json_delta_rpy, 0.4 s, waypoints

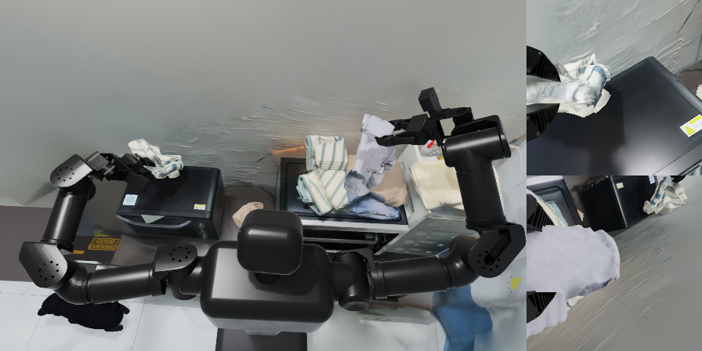R 450 -351 704, 36 67 -65, 88 -47 0, 44. L 422 471 479, 54 -21 -82, -64 53 -55, 23. Camera -170 19 1421, 52 1 -85, 4 -100 2

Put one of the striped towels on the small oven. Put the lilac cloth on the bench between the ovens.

{"right": {"position": {"x": 0.1, "y": 0.0, "z": -0.3}, "grip": 0.00}, "left": {"position": {"x": -47.0, "y": 40.7, "z": -73.5}, "rotation": {"roll": 3.0, "pitch": 4.4, "yaw": 1.5}, "grip": 0.00}}
